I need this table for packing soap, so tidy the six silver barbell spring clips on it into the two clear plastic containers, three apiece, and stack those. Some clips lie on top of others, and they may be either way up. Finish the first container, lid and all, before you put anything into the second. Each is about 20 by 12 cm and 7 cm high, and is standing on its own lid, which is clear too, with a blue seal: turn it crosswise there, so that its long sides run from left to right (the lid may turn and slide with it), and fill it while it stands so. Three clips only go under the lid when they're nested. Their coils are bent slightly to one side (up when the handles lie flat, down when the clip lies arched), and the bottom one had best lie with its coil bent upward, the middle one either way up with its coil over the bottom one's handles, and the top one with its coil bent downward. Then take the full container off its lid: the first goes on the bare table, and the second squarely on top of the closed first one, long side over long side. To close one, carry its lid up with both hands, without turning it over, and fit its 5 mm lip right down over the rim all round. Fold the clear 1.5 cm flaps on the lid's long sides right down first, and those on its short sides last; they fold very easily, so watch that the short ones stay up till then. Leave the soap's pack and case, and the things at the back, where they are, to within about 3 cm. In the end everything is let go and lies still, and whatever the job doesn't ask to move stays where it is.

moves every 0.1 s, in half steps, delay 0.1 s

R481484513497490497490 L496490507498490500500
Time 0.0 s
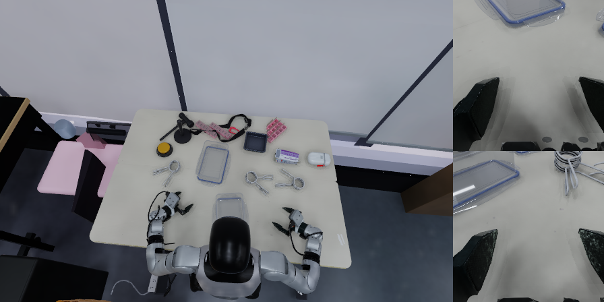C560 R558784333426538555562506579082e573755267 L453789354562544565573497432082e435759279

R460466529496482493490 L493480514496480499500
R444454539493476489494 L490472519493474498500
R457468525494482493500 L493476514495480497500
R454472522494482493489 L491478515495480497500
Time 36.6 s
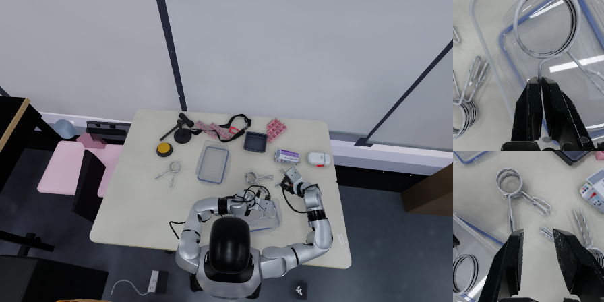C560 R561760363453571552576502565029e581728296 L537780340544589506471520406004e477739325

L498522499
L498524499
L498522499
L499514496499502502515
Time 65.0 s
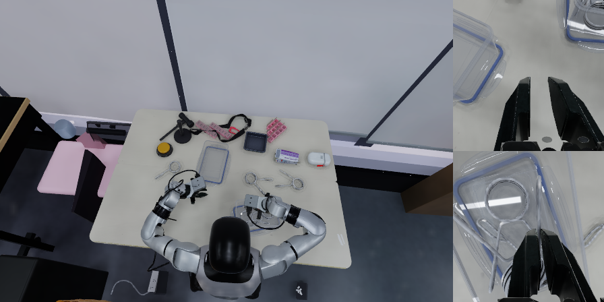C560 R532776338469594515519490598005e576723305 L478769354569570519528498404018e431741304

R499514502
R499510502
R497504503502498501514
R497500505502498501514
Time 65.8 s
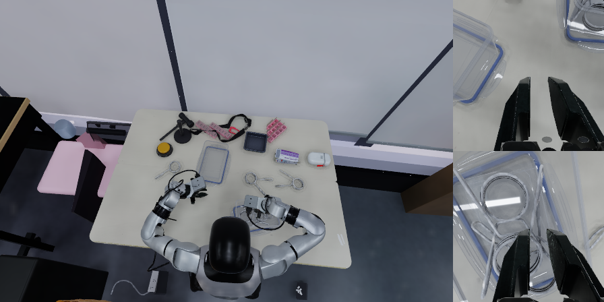C560 R532779339469594516519490598017e576725305 L478769354569570519528498404018e431741304

hold
hold
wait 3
R500488500 L526488496500504502500
R500474500 L554476492499508504500
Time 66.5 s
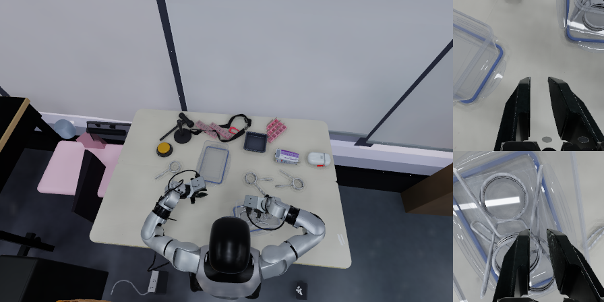C560 R532778339469594516518489598017e576724305 L479769354568570519528498404018e431741305

R500466500 L573470486498512507500
R506466492497500505500 L578484480494512508505
R513468484496498509500 L579494480494512508505
R516468481497496511500 L579498480494512508500
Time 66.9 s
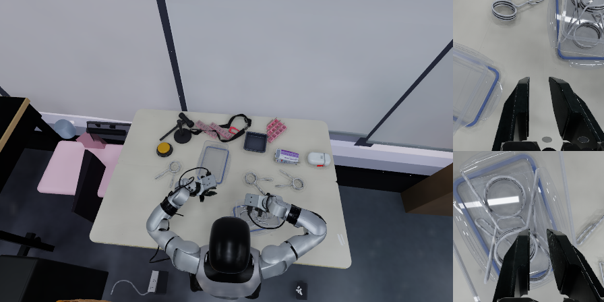C560 R534772338469594516518489598017e578721303 L493763352567573515521501402022e437739313

R521476470496488517505 L578504482494510510500
R529486460493484520505 L578510482496510509500
R535488458495482522500 L578514482496510509500
R529486462498480523500 L575520487496510509500
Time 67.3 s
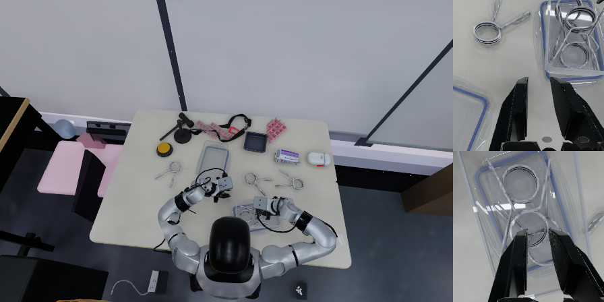C560 R539770333460591510514495599021e581717294 L506762350566575509514500401022e446739320

R532486465498482523500 L570524490498510509500
R527488468497484521500 L561526495500508508500
R522492474496486517500 L547522496500506508500
R523494476495488514500 L527512499501502506500
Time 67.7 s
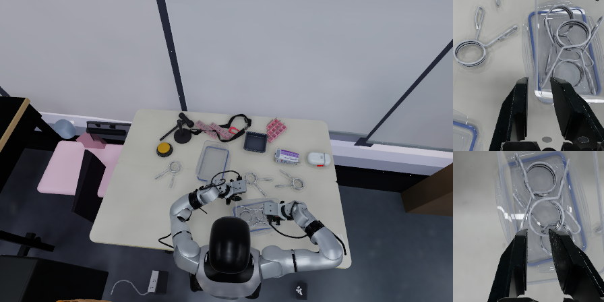C560 R544768327449586504504497600021e583712284 L518765347563577504507499400022e456739324

R523496478495492512500 L511506501
R523496478494494510500 L502502501
R520496481496496509500 L504500501
R516498483496496509500 L504500499
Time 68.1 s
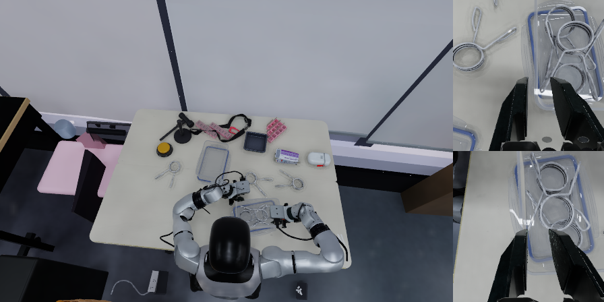C560 R547767323443582499497499600021e583711281 L519767348562579504508499400022e458739325

R515498486496498507500 L504500499
R513498486496500507500 L504500499
R515498486494500508500
R512498489496500507500
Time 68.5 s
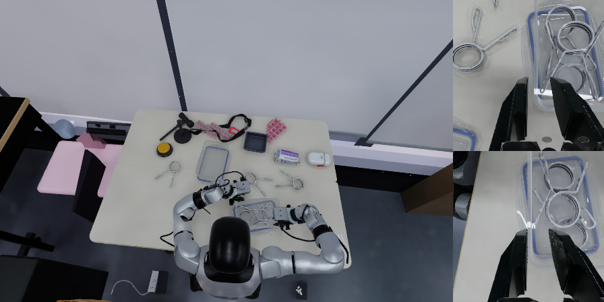C560 R549766321441581496493500600021e582710280 L520767348562579504507499400022e459739325

R509498494497502505500
R503498495497504505500
R503500497497506503500
R503500497497506503500
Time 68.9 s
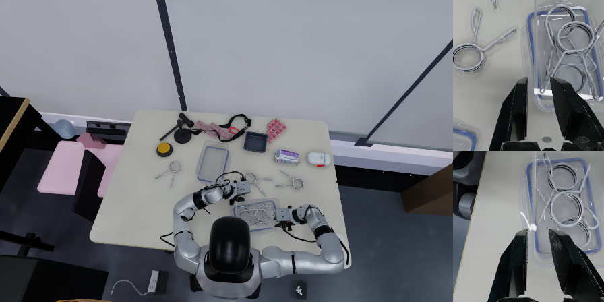C560 R550766320440579494491500600021e582710280 L520767347561579504507500400022e459739325

R503500497496506501500
hold
hold
hold
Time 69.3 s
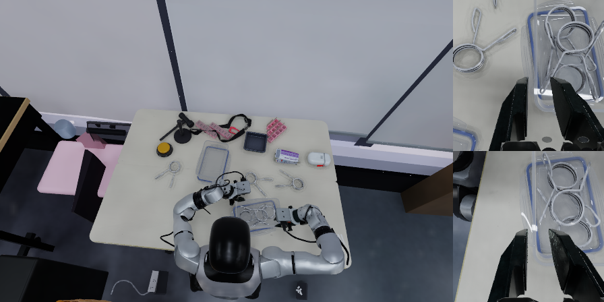C560 R551766320439579495494502600021e582710280 L520767347561579504507500400022e459739325

hold
R502518500 L500516502498502500500
R503532497500502502500 L500532502
R504540499 L500538502
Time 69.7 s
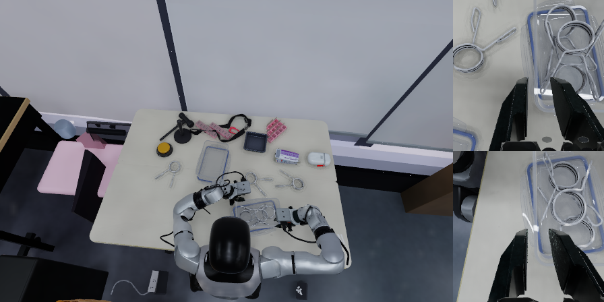C560 R551767319438578495495503600021e582710280 L520768348561579504507500400022e459740325

R504536499 L500534500
R502528500 L500528502
R502524500501500498500 L500524502
R502520500 L500520500
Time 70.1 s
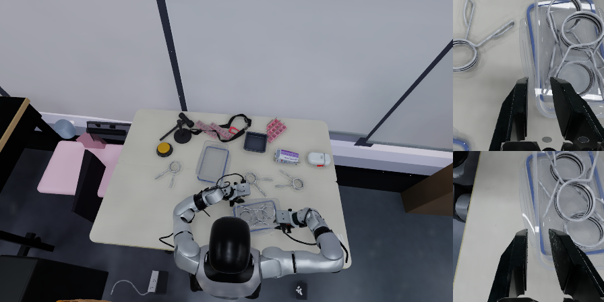C560 R551773319438578496496502600021e583713282 L520773348561579503506499400022e458742324

R500520500 L498518500
R500520500 L498520500
R500520500 L500520500
R500514500 L500516500
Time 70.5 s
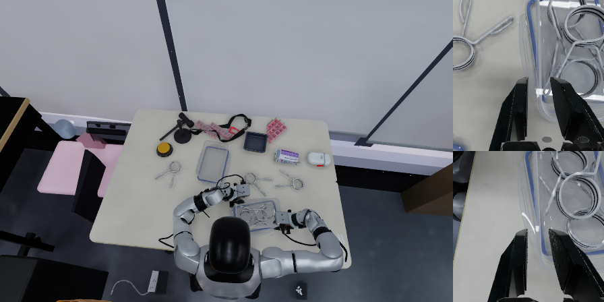C560 R551776319438578496497502600021e583714282 L520776348561579503506499400022e458744323

R500508500502498500479 L500508498498502499478
R500504500502498500479 L498506499498500499478
R500504500500498500490 L498504499498500500489
R500504498 L496504501
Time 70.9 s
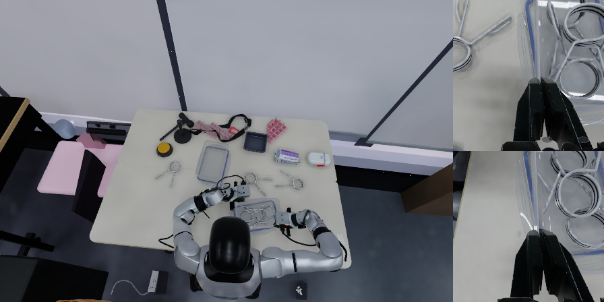C560 R551777319438578497497501600002e583715283 L520777347562579502505499400002e458744323

R500504498 L496504501
R500504498 L496504501
R500504498 L496504501
R500504498 L496504501
L498504500
L498504500
L498504500
L498504500
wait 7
R494484500 L492484500
R490464502 L485464500500498500499
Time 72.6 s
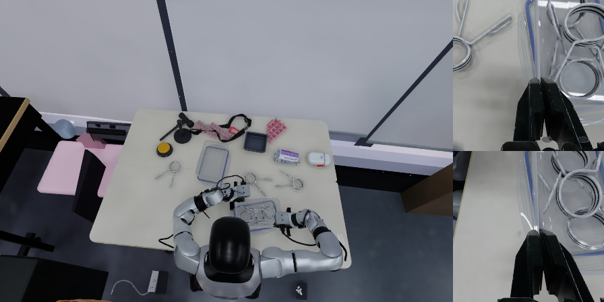C560 R551777320438578497496501600002e583715283 L520777347562579502505499400002e458744323

R469462508498494500499 L456460499500492500499
R451466517500488502499 L435462504503486497499
R446480516500486502499 L431474505503484497499
R446484514500486500499 L431478503504484499499
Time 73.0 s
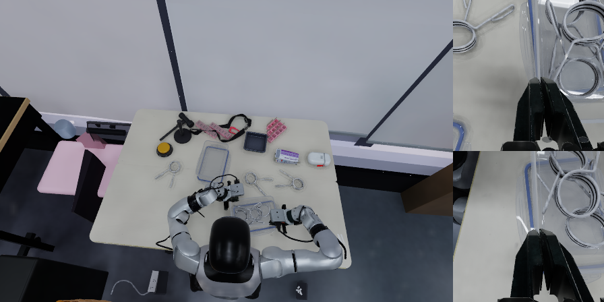C560 R545772321438578493490501600002e583715284 L512773347561579504511497401002e452743321

R442486517500484498499 L428478502506484499499
R442488517500484498499 L428480502506484499499
R445490518500484498499 L428482502506484499499
R443490521501484498499 L426482502505482497499
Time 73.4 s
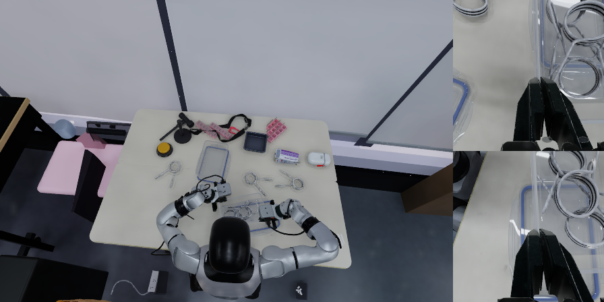C560 R534771324438577486481502598002e582719291 L499772346560580510521496402002e442742315

R443490521501484498499 L429480504505484497499
R443490521501484498499 L429480504505484497499
R442490523502484500499 L427480504508484498499
R444492523502484500499 L433482503508484498499
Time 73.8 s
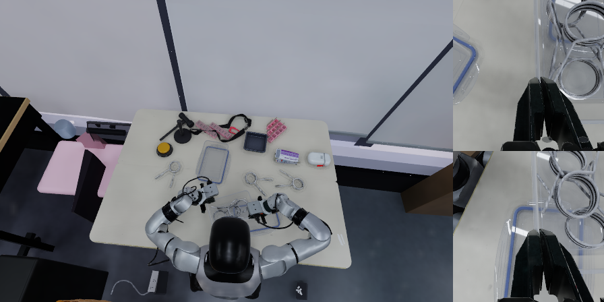C560 R523770327440577479470503595002e579724301 L485772345558580516532495405002e433741307

R444492523502484500499 L431482505508484498499
R438492524503484497499 L427482504508484498499
R442492523504486499499 L431482505508486498499
R440494524504486499499e447518544 L430482508508486498499
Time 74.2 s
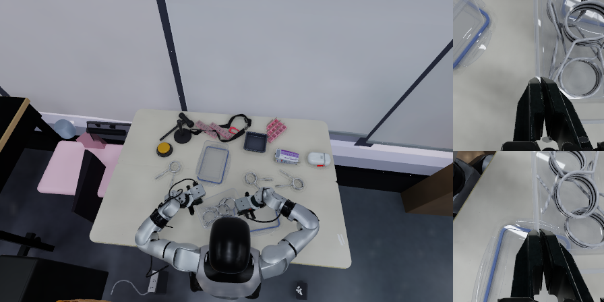C560 R511770330443577473460503592002e571727311 L472772344556580522542496409002e427738297

R437494526502484500499e439518544 L425484507508484498499
R439492528504486499499 L430482508510486498499
R440490530504486501499 L431478511512486499499
R435490529504484501499 L426480511510486499499
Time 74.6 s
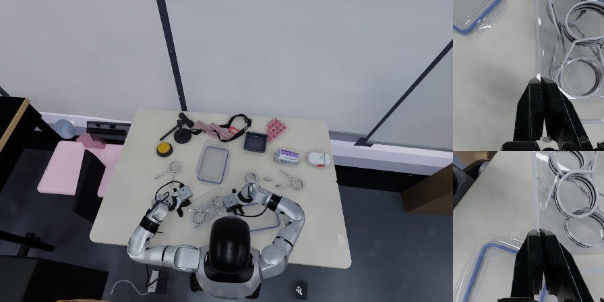C560 R499771333446577466451504587002e558731320 L458772343554580528552495415002e423735288

R439492526504486501499 L428480510511486501499
R437494526504486501499 L428484510511488501499
R439498526504486501499 L430488510509490502499
R451500525504490501499 L440490509509492502499
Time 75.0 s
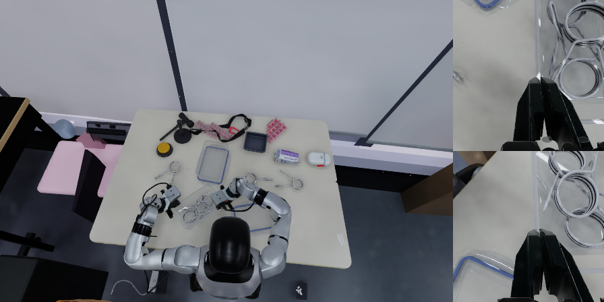C560 R486772336449577462443503582002e547732324 L445773342550580534560495420002e422734283

R461504518502494501499 L455496509508496500499
R470508514 L463504509506498500499
R474510511 L467508508
R485512508 L479512505
